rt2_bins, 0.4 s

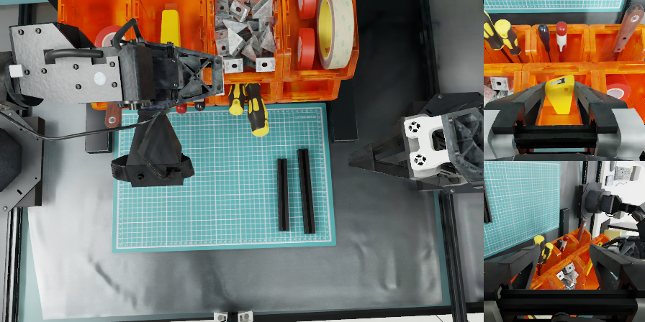R -88 -179 369, -5 77 -64, -1 64 77, 56. L 52 65 303, 35 1 -94, 0 100 1, 30. Camera -158 -29 810, 18 0 -98, -4 -100 -1

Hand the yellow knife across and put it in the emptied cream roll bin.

0 128 128 128 128 128 128 0 138 128 112 127 132 128 255
